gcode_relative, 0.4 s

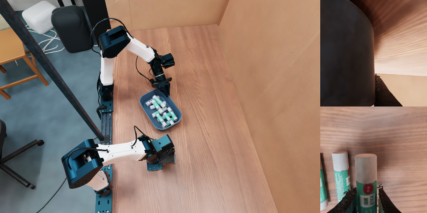R 249 -158 47, 16 -1 -99, 0 -100 1, 18. L 342 208 58, 28 -70 -66, 87 47 -13, 4. Camera 242 -423 1034, 5 50 -87, 99 -10 -1

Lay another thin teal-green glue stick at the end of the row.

T1 G91 G1 X-1.8 Y7.4 Z-16.8 A0.8 B0.5 C0.8 S12.7
T2 G91 G1 X0.0 Y0.0 Z0.0 A0.0 B0.0 C0.0 S0.0
